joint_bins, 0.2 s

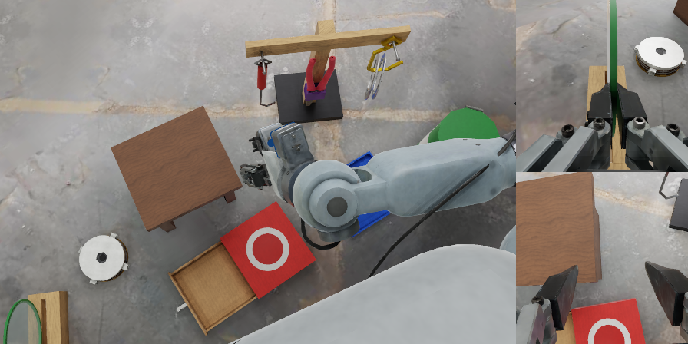R joints -31 44 -45 129 100 -10 76, 352 -70 290, 49 13 -86, 4 -99 -13, 59. L joints 125 -37 -36 -75 -54 -39 29, 183 509 180, 83 -25 -50, -28 -96 1, 5. Camera 123 30 1200, 22 -10 -97, -40 -92 0

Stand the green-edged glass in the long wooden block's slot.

131 127 125 128 129 130 128 152 123 119 123 130 139 133 130 0
